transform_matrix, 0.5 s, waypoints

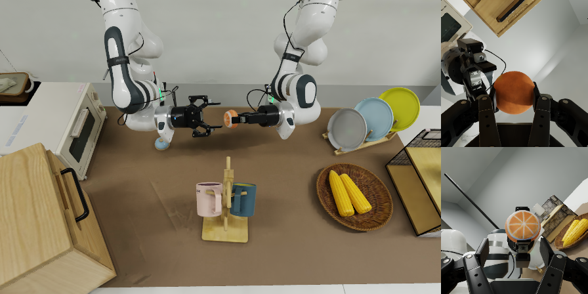R 500 -6 280, 17 95 25, 67 8 -74, 73. L 526 31 288, 31 -93 21, 67 37 65, 47. Camera 1072 -31 892, -59 3 -81, 2 100 2
right matrix: 0.726 0.668 0.166 0.500 -0.292 0.079 0.953 -0.006 0.623 -0.740 0.252 0.280; gripper: 0.073
left matrix: 0.679 0.666 0.308 0.526 0.061 0.367 -0.928 0.031 -0.732 0.649 0.208 0.288; gripper: 0.047

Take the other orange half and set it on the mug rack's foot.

right matrix: 0.706 0.680 0.198 0.523 -0.323 0.061 0.945 0.023 0.630 -0.731 0.262 0.288
left matrix: 0.679 0.667 0.308 0.524 0.060 0.368 -0.928 0.032 -0.732 0.648 0.210 0.289; gripper: 0.007
